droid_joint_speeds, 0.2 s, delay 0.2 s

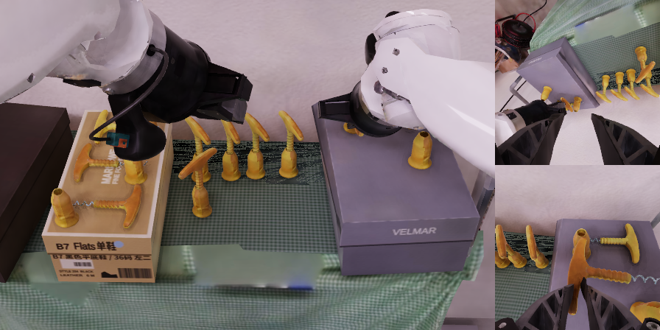R joints 11 -59 -6 -71 135 44 -49, 651 -126 187, 62 5 -78, 10 -99 1, 14. L joints -72 -70 63 -94 14 -43 2, 497 51 333, 45 -43 -79, 42 87 -24, 35. Camera 14 5 728, 71 3 -70, 3 -100 -2

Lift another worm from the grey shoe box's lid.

[-0.45, 0.80, 0.32, -1.39, -0.15, -1.41, 0.61, 1.00, -0.03, -0.05, 0.05, -0.01, -0.01, 0.01, 0.03, 0.59]
